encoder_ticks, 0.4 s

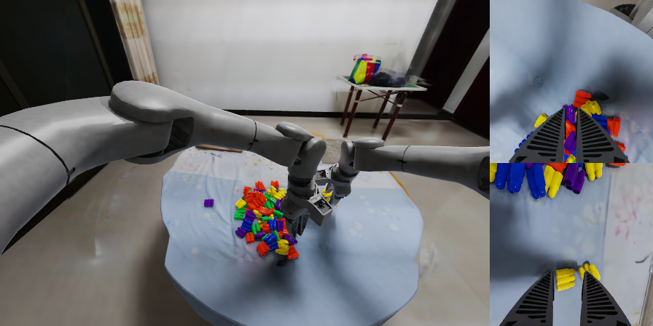R joints 25 -50 -99 -82 5 -38 46, 658 -342 35, 34 -10 -93, 94 -6 35, 54. L joints -41 0 112 -78 -16 17 -63, 444 -144 88, -1 -9 -100, -54 84 -7, 19. Base. Camera 47 25 664, 81 0 -58, 0 -100 0
2333,1474,922,1116,2101,1617,2566,54,1578,2048,3320,1159,1866,2236,1331,19,0,0,2048

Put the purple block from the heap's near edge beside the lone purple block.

2334,1468,920,1103,2098,1609,2567,55,1582,2045,3326,1167,1866,2237,1336,21,0,0,2048
